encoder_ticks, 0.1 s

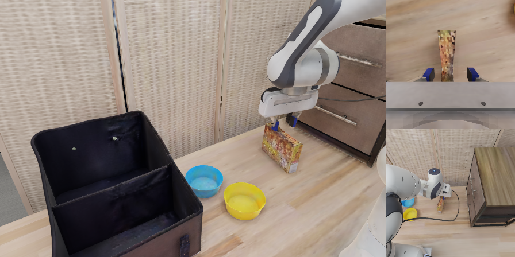R joints -5 2 -14 -148 1 149 33, 418 -150 151, -1 0 -100, 18 98 0, 61. Camera -69 515 588, 73 -46 -51, -53 -85 1
1987,2068,1887,363,2059,3740,2428,61

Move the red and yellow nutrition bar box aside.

1980,2085,1884,372,2078,3754,2399,60
